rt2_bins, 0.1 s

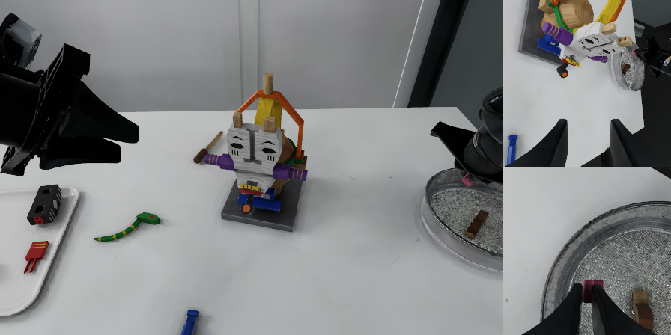R 431 -388 89, 48 -31 -82, -74 -65 -18, 6. L 284 117 266, 35 -71 -61, -9 -68 73, 31. Camera -2 -21 470, 76 1 -65, 0 -100 -1

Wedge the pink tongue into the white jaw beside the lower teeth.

0 121 135 132 134 117 134 255 128 120 126 122 141 129 177
